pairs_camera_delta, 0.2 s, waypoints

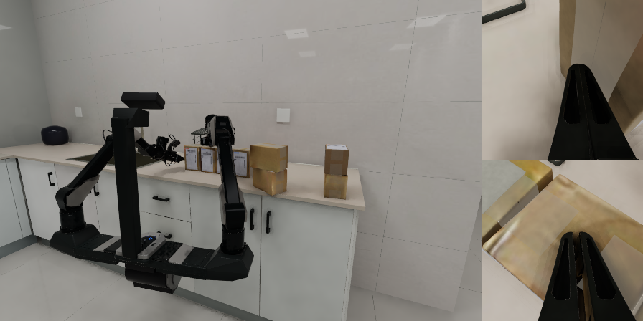R -175 -85 1356, -22 26 94, 97 -5 24, 0. L -330 -6 1447, 78 17 61, 58 19 -79, 0. Camera 371, 0 -97 -22

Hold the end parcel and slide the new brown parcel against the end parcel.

R: position x=+0 y=+11 z=+1 rotation rx=-1.7 ry=+0.1 rz=-0.2 | L: position x=+6 y=+1 z=-3 rotation rx=+0.0 ry=+0.3 rz=+0.0
